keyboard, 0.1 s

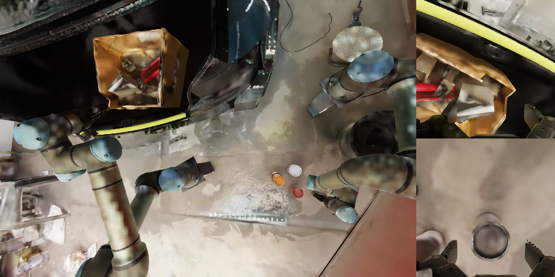R 408 1305 -282, 1 100 0, 90 -1 -44, 87. L -644 584 175, -25 88 40, -87 -2 -50, 87. Camera 1444, -27 96 9, 96 27 0

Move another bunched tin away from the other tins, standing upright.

R> a19 w1 e2
